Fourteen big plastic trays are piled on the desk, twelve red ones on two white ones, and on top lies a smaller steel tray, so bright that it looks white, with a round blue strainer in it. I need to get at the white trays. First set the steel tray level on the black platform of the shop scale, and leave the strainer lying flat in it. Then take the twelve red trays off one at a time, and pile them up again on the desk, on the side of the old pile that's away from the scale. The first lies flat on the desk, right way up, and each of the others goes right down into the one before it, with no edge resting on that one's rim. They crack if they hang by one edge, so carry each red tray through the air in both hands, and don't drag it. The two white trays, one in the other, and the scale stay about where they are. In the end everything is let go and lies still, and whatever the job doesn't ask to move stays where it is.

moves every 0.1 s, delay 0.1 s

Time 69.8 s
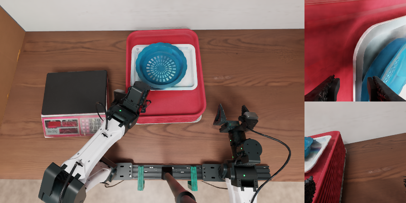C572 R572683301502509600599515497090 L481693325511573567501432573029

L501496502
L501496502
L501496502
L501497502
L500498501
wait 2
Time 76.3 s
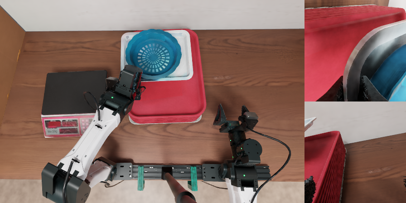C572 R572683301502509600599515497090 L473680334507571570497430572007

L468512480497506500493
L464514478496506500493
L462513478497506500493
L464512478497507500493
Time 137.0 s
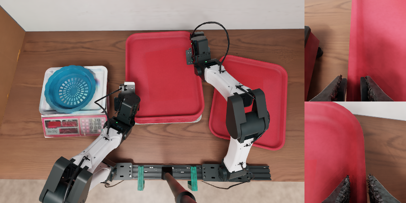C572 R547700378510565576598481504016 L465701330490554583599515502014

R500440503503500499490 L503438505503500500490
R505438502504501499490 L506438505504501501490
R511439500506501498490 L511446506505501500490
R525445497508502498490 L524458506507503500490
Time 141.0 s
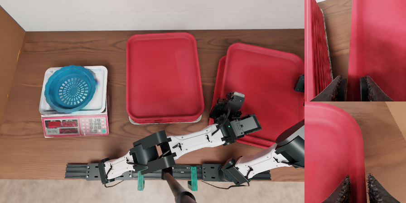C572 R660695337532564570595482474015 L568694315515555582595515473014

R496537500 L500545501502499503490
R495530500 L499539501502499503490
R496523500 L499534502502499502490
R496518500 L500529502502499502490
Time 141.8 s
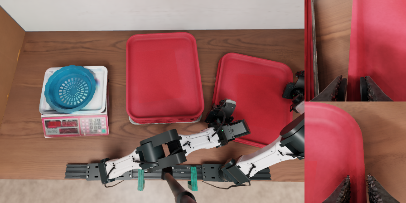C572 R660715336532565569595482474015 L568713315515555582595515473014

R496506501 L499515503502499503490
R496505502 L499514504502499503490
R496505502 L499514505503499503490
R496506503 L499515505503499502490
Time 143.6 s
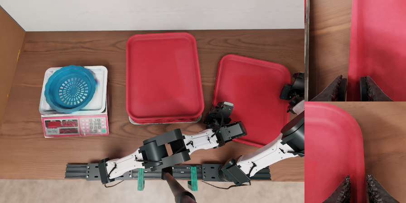C572 R660719337532564570595482474015 L568719315515553583595515474014

R496502503 L497506504500500503490
R496502502 L497506504500500503490
R496502502 L497506504500500503490
R496501502 L497505504500500503490
R496502502 L497505504500500503490
R496503504 L497508506500500503490
R496504505 L496510507500500503490
R501499506502500499506 L495509507500499502506
R506493506504501498500 L493507507
R505493505503501498519 L493506506499499502519
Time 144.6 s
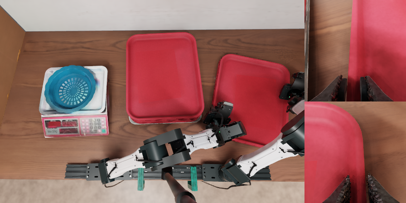C572 R660719338531564571595482474015 L568720316514553584595515474014

R505493504503501499519 L494505505499499502519
R506494502502501499510 L494505505499499501511
R506494502 L494504505
R506494502 L494505505
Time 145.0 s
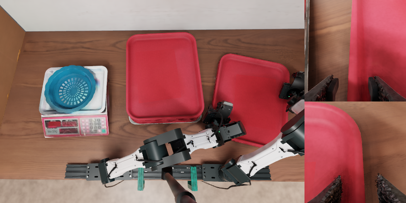C572 R660719338532563571595481473033 L567720316514553584595516473031

R506494502 L494505505
R505487502 L495496504
R504479501 L497486502
R503462501501501500500 L498468501
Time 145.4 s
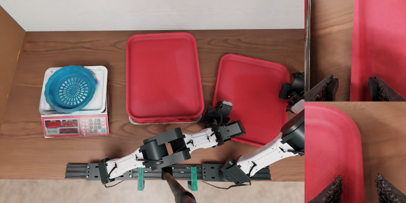C572 R660719338532563571595481473033 L567721317514553584595517474031

R503444501 L501448502
R504427503503500497500 L505428503501500496500
R507414506505500494500 L510413504503500492500
R508427507507500493505 L511425505504499490506
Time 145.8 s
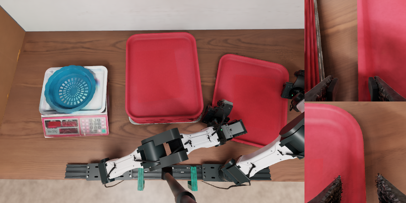C572 R658713336528569566596486474033 L564715315509557581593524472032

R505430506506499493505 L510424505504499490506
R499434503503499495500 L505427503503500493500
R493437505504499495500 L499433503503499493500
R489438510506498492500 L494437504504499491500
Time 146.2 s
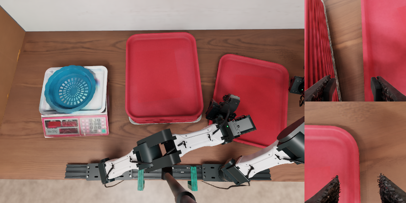C572 R658700337528570566596486474037 L565701316509557582593524473037

R476452514506497493500 L483450505503498491500
R467465515505497495500 L472463506503497493500
R461473514504497497500 L464475506502497495500
R458480511503498498500 L463482505501497497500
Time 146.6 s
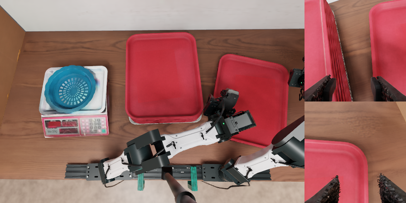C572 R650691342527567569596482479037 L559691318510554583595520476037

R459483510503499499500 L463484504501497497500
R461484509503500499500 L465483503501497496500
R461483509503500498500 L465482503501498496500
R461483509503500498500 L465483504501498496500
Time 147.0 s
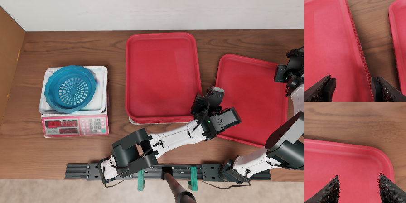C572 R635691348524567570597482484037 L546691320506555584596521480037

R462483509503500498500 L465484503501498496500
R463483509504501499500 L466486503501498496500
R463484509504501499500 L466487502500498496500
R463484509504501499500 L467488502500499496500
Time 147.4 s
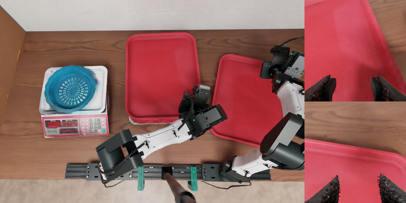C572 R621691353521567571598482488037 L533690322502554584597521484037

R463484509503501499500 L467488503500499496500
R463484508504501499500 L467489502500499496500
R464483508504501499500 L468490502500499496500
R464484508504501499500 L468491502500500496500
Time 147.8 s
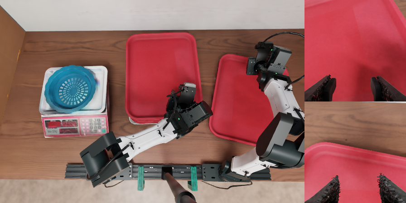C572 R607691358519567572598481492037 L520689324499553585597521489037

R464483509504501499500 L468492502500500497500
R465483510504501500500 L469493502499500497500
R465484511504501500505 L469493502499500497500
R466484514504501500505 L469493502500500497500
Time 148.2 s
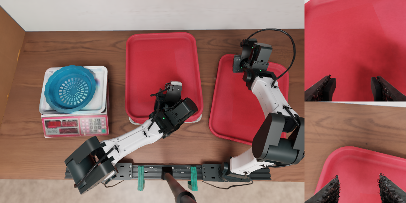C572 R593691361517567572598481495039 L507689325495553585598520493037

R466484516504501500500 L470493502500500497500
R466486518504501500500 L470494502500501497500
R465490516502501500500 L470495502500501497500
R465491516502501500500 L470495501499501497500
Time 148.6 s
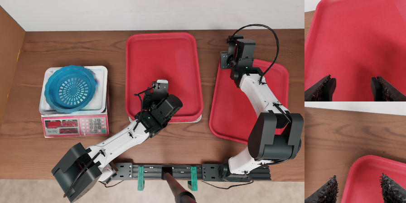C572 R580690366514566574598480498042 L494689327492553584598520497037

R465490517502500500500 L471495501499501497500
R465489518 L471495502500501497500
R466490517503501500500 L472496502500502497500
R465490517503501500500 L472497502500502498500
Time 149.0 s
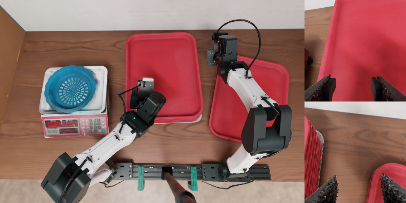C572 R566691371512566574598480502042 L481689329488553584598519501037

R465491517503500501500 L473497503500502498500
R464490517 L473497503500502497500
R471495514502501501500 L480501502500503497500
R478499512 L487505501500504497500
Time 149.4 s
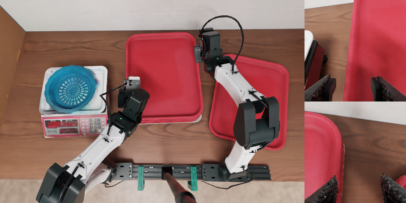C572 R553691375510566575598480505042 L469689330485553583598519506037

R490507509502502500500 L497514500500505498500
R497510507502503500500 L502518499500505498500
R500511505502502500500 L505519498499505498500
R501513501 L505520498498504498500
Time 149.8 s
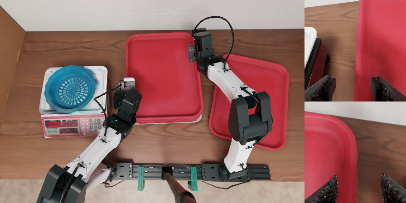C572 R548694378509565575598480505042 L465693331486552584598518505037

R501516498 L505517499498503498500
R501516497 L505513500499503498500
R501514497 L505511500499503498500
R501512497 L505510500499503498500
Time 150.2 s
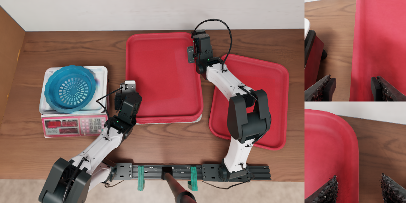C572 R548698379509564576598480505042 L465699330486553584598518504037

R501512498 L505510499499503498500
R501513498 L505509499499503498500
R501511497 L504507500499503498500
R501508497 L505504500500503498500
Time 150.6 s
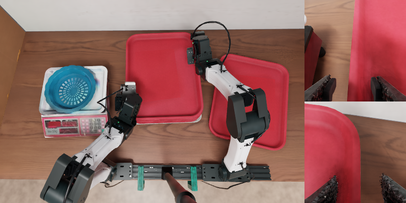C572 R548701379509564576598480505042 L465702330486554583598519504037

R501505498 L505502500500503498500
R501504498 L505501500499503498500
R501504498 L506501500499503498500
R501504498 L506501500500503498500
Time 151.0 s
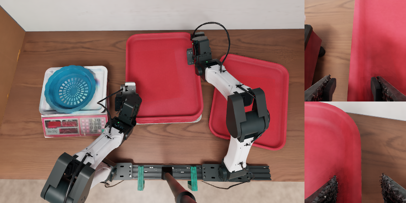C572 R548701379510565576598480505042 L465702330487554583598518504037

R501503498 L505500500
R501502499 L503500500
R501502499 L502500500
hold
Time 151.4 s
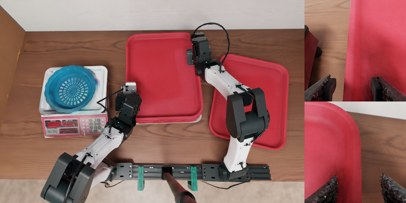C572 R548702378510565576598480504042 L466702330489554584598517502037

hold
hold
hold
hold
R497501499500500500478 L498499500500499500483
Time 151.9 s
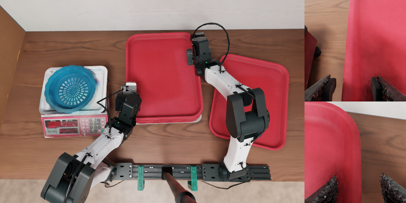C572 R548702378510565576598480504042 L466703330490554584599517501037

R494501499500500500478 L496500500500499500483
R495500500500500500470 L496499500500499500471
R498499501500500500480 L497499500500500500479
R498498501500499499485 L499499500500500499487
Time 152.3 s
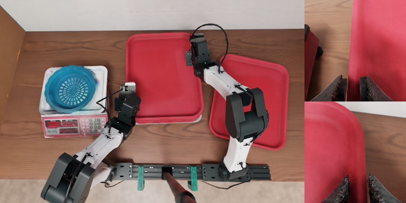C572 R547702378511565576598481503016 L465703330489554583598517502013

R498498501500499499485 L500499500500501500487
R498499501500499499485 L500499500500500500487
R497479507505499500490 L501483505504500498490
R496460513510500501490 L502468510508499497490
R497451510507500501490 L502455507506499498490
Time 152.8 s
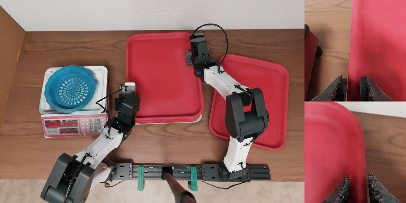C572 R547702378511565576598481503016 L465702330489554583599517502013

R498443506504500500490 L501445505504499499490
R503438504504500499490 L504441505504500499490
R507436503506500499490 L507444505505500500490
R522438500509501499490 L519453505506501499490
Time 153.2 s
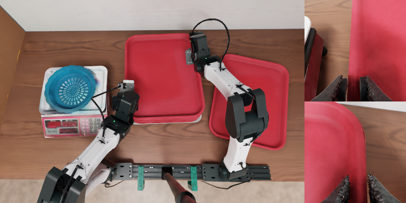C572 R546700376510571570598482505016 L465695328489559580598517501013

R535441498510502498490 L530458506508502499490
R543447494510502498490 L540465505509502499490
R549457490509503498490 L544473503507503499490
R548466488508502499490 L544479502506503499490
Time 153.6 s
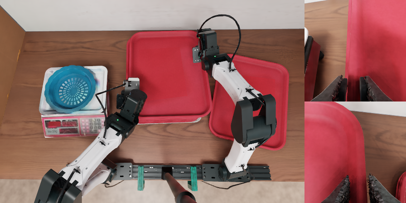C572 R555693374512570570598481502016 L472689328491558581599517499013

R546468489508502499490 L542480502505502500490
R545466490508502499490 L543479502506502500490
R544464491509501498490 L542478502506501499490
R543463490509501498490 L541478501506501499490
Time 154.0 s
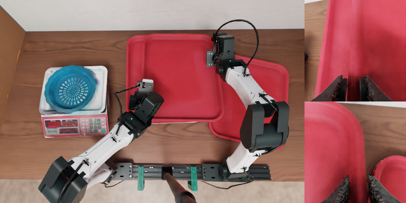C572 R570694369515571569598482498016 L485690326495558581598517494013

R543464490509501498490 L542479501506501499490
R543464490509501498490 L542480501507501499490
R543465490509501498490 L542480500507501499490
R543465490509501498490 L542480499506501499490
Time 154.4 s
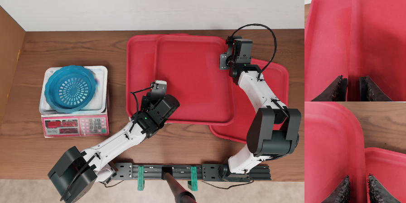C572 R585694364517571568598482494016 L499690325498558581598517490013

R542466490509500498490 L541480499506501499490
R543465490509500498490 L542481499506501499490
R543465489509500497490 L543481499506501499490
R543465490509500497490 L543481499507501499490
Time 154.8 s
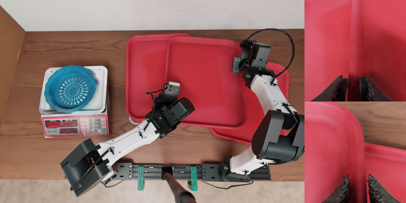C572 R597694359519571567598483491016 L510690323501558581598517487013

R542465489510500496490 L542482498507501499490
R542466489510500496490 L542482498507500499490
R542466489509500496490 L542481498506500499490
R542465489509500495490 L543482498506500498490
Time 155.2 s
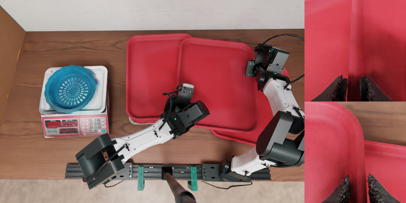C572 R611695354521571567598484487016 L522690322503558581597518483013

R541465490509500495490 L542482498506501498490
R542465490509500495490 L543483498507501498490
R542466491509500496490 L543483498507500498490
R541466492509499496490 L543483497507500499490
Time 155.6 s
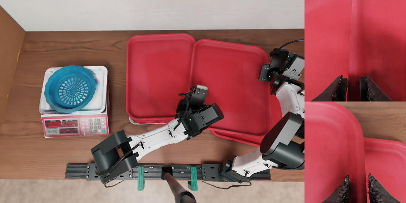C572 R625695348524571566597484482016 L535691320507559581596517479013

R541467494508499495490 L542483498507499498490
R542468496508499495490 L541484499507499498490
R540471497507499496490 L540485499507499499490
R541473495506499496490 L541485498507500499490
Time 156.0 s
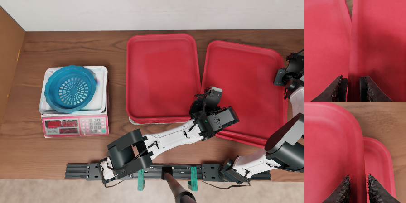C572 R639693343528569567596483478015 L548691318510559580596517476013

R542473494506499496490 L542486497507500498490
R542473494507499496490 L542486497507500498490
R535478496507498497490 L536490497507499499490
R528482498506497497490 L530495497507499499490
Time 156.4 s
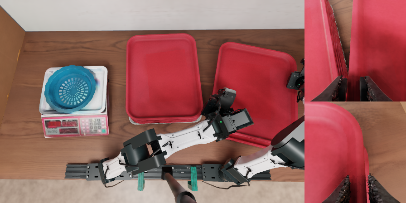C572 R652694338530569566595483474015 L560691317512559580595517473013

R519493501506497496490 L521508499507498498490
R513503504506497496490 L514519500507497498490
R507513505506497496490 L508528501507497499490
R502526500503497498490 L503535498506498501490
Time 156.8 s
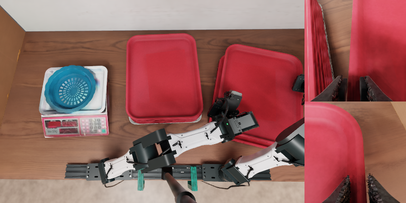C572 R659697338532566568595482473015 L567697317514557581595515472013

R500529498 L501535497505498502490
R500523498 L500529497505498502490
R500515499 L500523497505498502490
R500504499502498499490 L501513498505498501490
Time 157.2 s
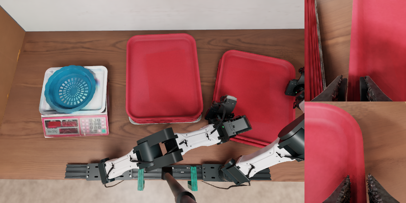C572 R659709338532566568595482473015 L567709317514557581595515472013

R500502499502498499490 L501510498505498501490
R501501499502498499490 L501510498505498501490
R501500499502498499490 L501508498505498501490
R500500499502498499490 L501508498505498502490
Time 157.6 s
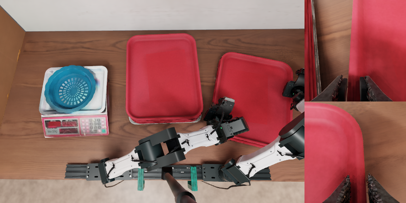C572 R659713337531566568595482474015 L566714316515557581595515472013

R501499499502498499490 L501507498505498502490
R501498500502498499490 L501506498505498501490
R500501500 L501507499505498501490
R500503500 L500508500504498502490
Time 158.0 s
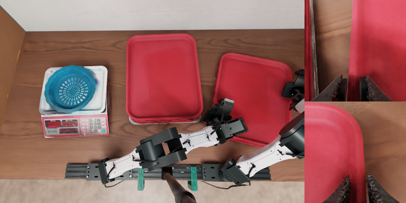C572 R659714338531565569595482474015 L567715316515556581595515473013

R500506500 L500510500504498502490
R500508500 L500511500504498502490
R500507499 L500511500504498502490
R499505498 L499508500503499502490
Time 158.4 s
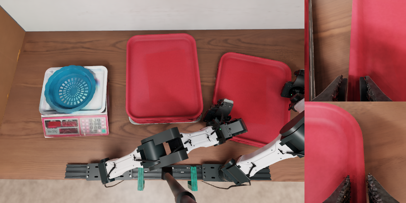C572 R659716339531564570595483474015 L567717317514556582595515473013

R499502498 L499506500503499502490
R499501498 L500504499503499502490
R499501498 L500504499503499502490
R499501498 L500504499503499502490
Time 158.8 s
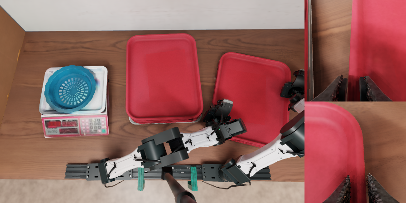C572 R659716339531564570595483474015 L567718317514555582595515473012

R499501498 L500504499503499502490
R499501498 L500504499503499502490
R499501498 L500504499503499502490
R498501496 L498504498503499502490
R496501494 L496504496503499502490
R500496496502500499506 L494503495502499503507
R505490497504502500500 L493502493501499504500
R505489498503501500519 L494502494500499503520
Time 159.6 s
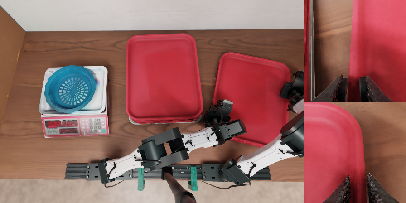C572 R659717338531564571595483473015 L566718317513554583595517474012

R505488499503501500519 L494502494500499503520
R505488500503501499510 L496501494500499502511
R504488501503501499500 L498499495
R504488501503501499500 L498499495
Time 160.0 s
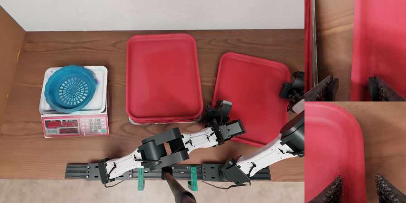C572 R659717338531564570595483473033 L565719316512554583595519474031

R504487501503501499500 L498499495
R504481501503501499500 L503491497
R503475501503501499500 L507484499
R503463502503500499500 L514469503
R504451503503500498500 L519457507501500496500
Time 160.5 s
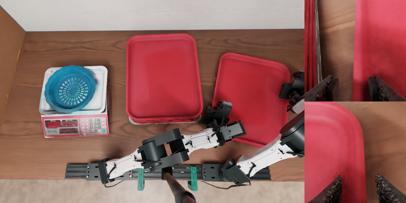C572 R658717337530565569595484474033 L564718315509556583594523474031

R506436506504500496500 L520443508502500493500
R508425509505499494500 L516436506502500492500
R506424510505498494505 L509433505502500493505
R504427511504497493505 L507426505503500491505
